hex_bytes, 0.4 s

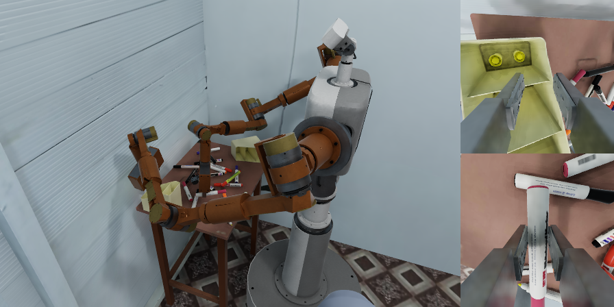R -109 896 1016, -6 100 -3, -7 3 100, 15. L -317 858 1033, 9 95 30, 40 -31 86, 24. Camera 971, 0 56 83, 100 0 0

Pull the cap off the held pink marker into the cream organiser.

8AD9046FC91880EB14FFF6FB8DB701724932B18BC3
